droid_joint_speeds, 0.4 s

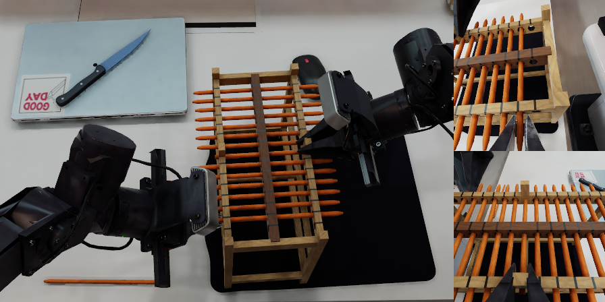R joints 2 108 95 -72 -59 -85, 359 -133 201, -2 86 -51, 100 2 -1, 12. L joints -34 81 60 -25 36 46, 259 6 188, 11 -80 -59, -99 -1 -17, 11. Camera 0 2 830, 49 -3 -87, -6 -100 1

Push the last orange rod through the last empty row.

[0.00, 0.01, 0.01, 0.00, 0.00, -0.01, 1.00, 0.10, -0.07, -0.05, -0.07, 0.07, 0.09, 0.87]
